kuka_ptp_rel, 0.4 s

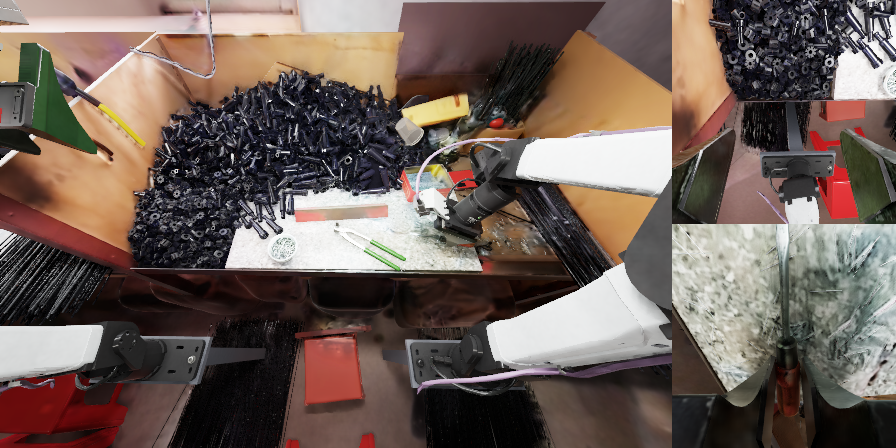R joints -10 99 58 -52 -15 -87, 269 -349 22, 0 26 -97, 97 -23 -6, 20. L joints 10 85 110 -88 6 10, 272 348 309, 46 -3 -89, -2 -100 2, 87. Camera 20 -63 505, 52 1 -86, 1 -100 -1

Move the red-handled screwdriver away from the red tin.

R: PTP_REL {A1 0.27, A2 0.07, A3 0.41, A4 -0.16, A5 0.29, A6 0.33}
R: GRIP(34.1)
